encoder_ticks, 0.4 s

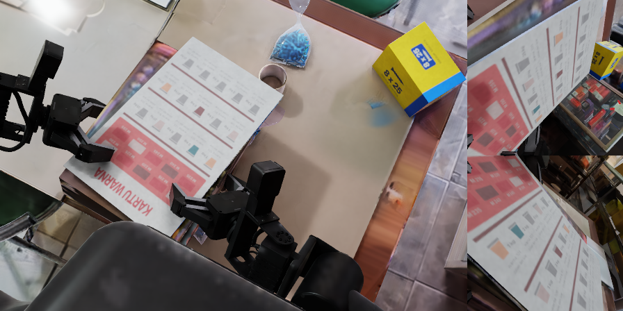R joints -25 -39 80 -121 -77 11 -25, 249 118 164, 32 82 -48, 58 -57 -58, 107. L joints -5 94 -66 -114 80 -11 -33, 252 277 167, 30 -82 -49, -60 -56 57, 107. Camera 158 -4 934, 20 11 -97, 48 -88 0
1759,1608,2964,675,1177,2170,1766,107,1986,3122,1299,752,2956,1919,1670,107

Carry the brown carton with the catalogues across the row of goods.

1753,1509,2944,618,1166,2150,1858,107,1961,3064,1328,648,2941,1978,1766,107
